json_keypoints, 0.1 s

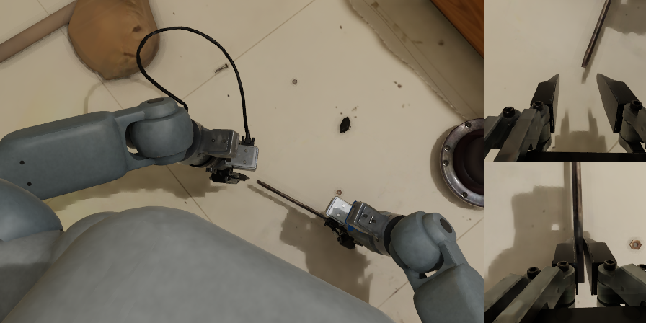R 252 -112 66, 1 40 -91, 100 -2 0, 8. L 260 83 136, 16 -43 -89, -94 -34 0, 34. Camera 103 15 1207, 15 8 -99, 45 -89 0
{"right": {"points": [251.5, -160.3, 175.4, 237.8, -111.5, 65.7, 266.3, -112.2, 65.5]}, "left": {"points": [240.9, 134.3, 243.3, 234.3, 74.0, 136.3, 285.1, 92.2, 136.5]}}

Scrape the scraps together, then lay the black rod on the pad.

{"right": {"points": [276.7, -141.3, 181.5, 260.9, -93.3, 72.2, 280.8, -91.1, 72.2]}, "left": {"points": [245.5, 119.0, 224.3, 235.7, 62.0, 115.8, 286.9, 77.9, 116.1]}}
